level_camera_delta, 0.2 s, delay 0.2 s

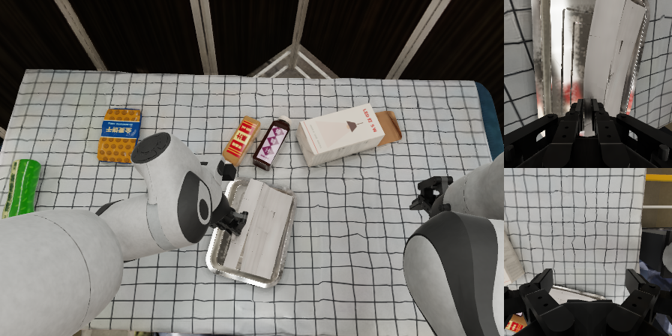R 283 563 104, 1 100 0, -1 0 -100, 85. L -37 779 156, 35 91 -20, 91 -38 -15, 10. Camera 872, 1 93 36, 100 -1 0

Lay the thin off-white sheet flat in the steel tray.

R500500500 L482527509502500500490
